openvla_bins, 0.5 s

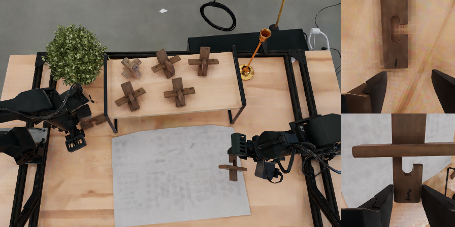R 181 110 795, -61 25 75, -79 -23 -57, 28. L -304 49 931, 11 30 95, 40 86 -32, 45. Camera 926, 1 -35 -94

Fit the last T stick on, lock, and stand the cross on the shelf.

128 128 128 128 128 128 0 130 124 134 128 128 128 147
